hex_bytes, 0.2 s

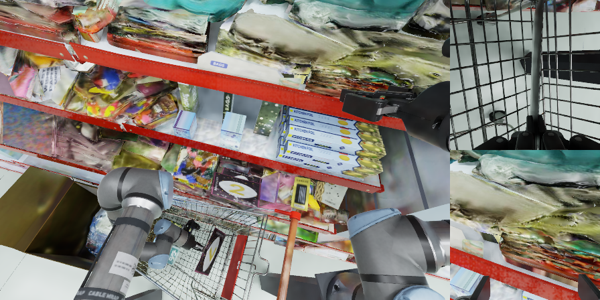R 267 244 272, -9 54 84, 99 -2 12, 88. L -45 1198 75, 63 73 -27, 66 -68 -30, 6. Camera 655, 5 86 51, 100 -5 0

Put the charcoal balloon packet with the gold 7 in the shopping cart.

8008008008008008000008018097FD8008057F7981
